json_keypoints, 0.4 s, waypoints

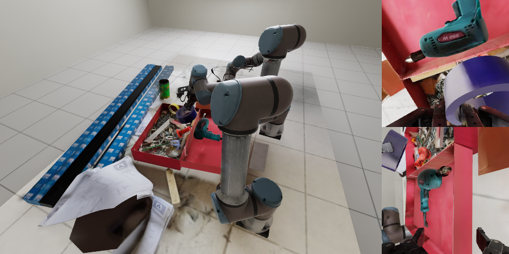R 341 -306 138, -14 83 -55, 2 -55 -84, 81. L 507 -84 203, 28 -23 -93, 20 96 -17, 20. Camera 110 769 872, 31 -68 -66, -91 -42 0
{"right": {"points": [357.2, -404.7, 203.8, 339.6, -277.7, 180.7, 341.9, -333.3, 95.9]}, "left": {"points": [473.4, -56.5, 315.0, 511.4, -64.7, 199.8, 503.4, -102.8, 206.6]}}

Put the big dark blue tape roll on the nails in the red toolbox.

{"right": {"points": [357.1, -404.7, 203.7, 339.5, -277.6, 180.8, 341.8, -333.3, 95.7]}, "left": {"points": [517.6, -130.7, 240.2, 596.1, -139.5, 149.3, 591.3, -159.0, 149.3]}}
